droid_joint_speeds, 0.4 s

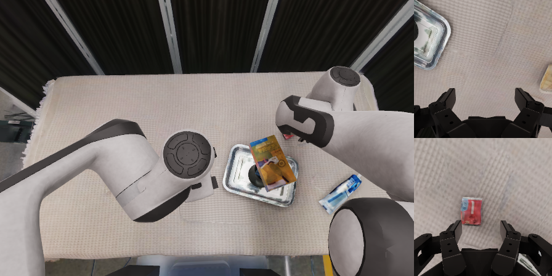R joints -9 24 -1 -121 1 145 4, 568 -353 68, -1 0 -100, -87 -49 0, 56. L joints -46 -13 13 -146 24 140 66, 408 17 219, 24 9 -97, -31 95 1, 85. Camera 229 -46 854, 36 2 -93, 2 -100 -1

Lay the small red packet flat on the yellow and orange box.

[-0.01, 0.01, 0.01, 0.01, -0.01, 0.00, 0.00, 0.34, 0.00, 0.01, 0.00, 0.01, 0.00, 0.00, 0.00, 0.00]
